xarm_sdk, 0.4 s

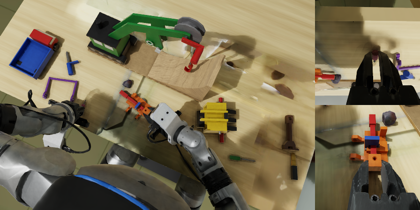R 212 74 13, 19 87 -46, 97 -22 -2, 17. L 138 255 14, 37 4 -93, -11 99 0, 9. Camera 107 -5 712, 19 9 -98, 43 -90 0
right.set_servo_cartesian([211.7, 73.5, 13.1, -178.0, -62.4, 75.4])
right.set_gripper_position(170)
left.set_servo_cartesian([137.7, 255.2, 14.4, 179.7, 22.0, -173.9])
left.set_gripper_position(89)

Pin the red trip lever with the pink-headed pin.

right.set_servo_cartesian([208.6, 62.3, 19.3, -178.1, -62.2, 75.6])
right.set_gripper_position(322)
left.set_servo_cartesian([138.4, 254.3, 42.2, 180.7, 21.1, -172.2])
left.set_gripper_position(0)
